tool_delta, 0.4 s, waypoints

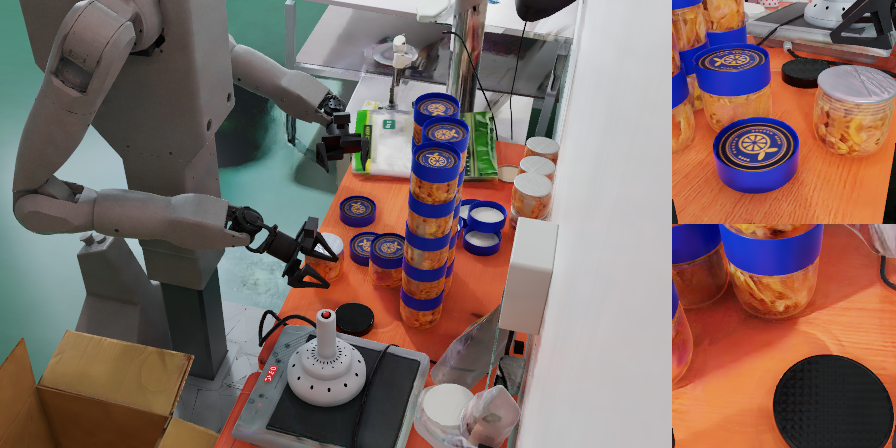R -16 1264 1369, 88 45 -18, -21 0 -98, 89. L 24 1238 1727, 13 15 -98, -99 0 -13, 90. Camera 1377, 0 64 77, 100 0 0

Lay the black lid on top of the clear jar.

R438528541485500507501 L500500500500500500501
